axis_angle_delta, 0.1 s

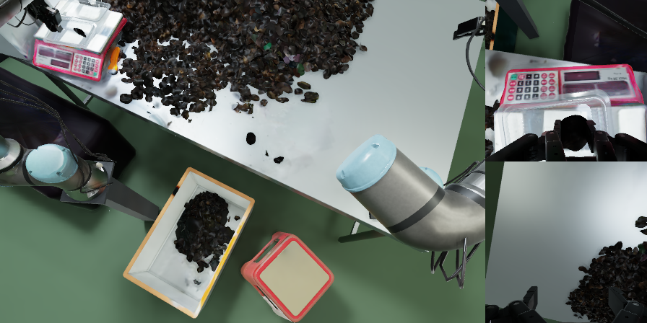R 375 -616 422, 47 2 -88, -2 100 1, 88. L 545 727 190, -1 0 -100, 25 97 0, 34. Camera -234 -26 1009, 33 1 -94, 7 -100 1

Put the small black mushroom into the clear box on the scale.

right gripper: 8.8
left position: 0.0 -0.2 -5.2; rotation: 0.11 -0.94 -0.32 0.1; gripper: 3.5
